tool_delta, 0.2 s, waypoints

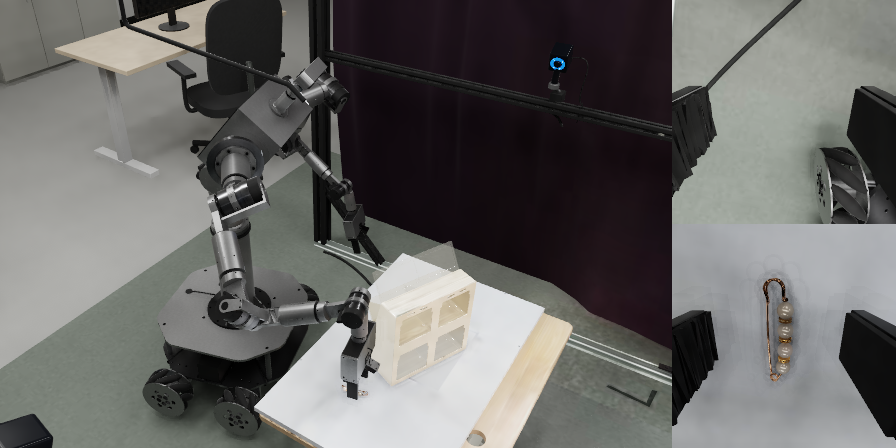R 57 1285 1141, 0 100 0, -36 0 -93, 68. L 102 1620 2208, 20 98 -7, -32 0 -95, 72. Base. Camera 1326, 0 56 83, 100 0 0

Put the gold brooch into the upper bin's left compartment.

R499501500500500500504 L500500501500500500500 B499500499
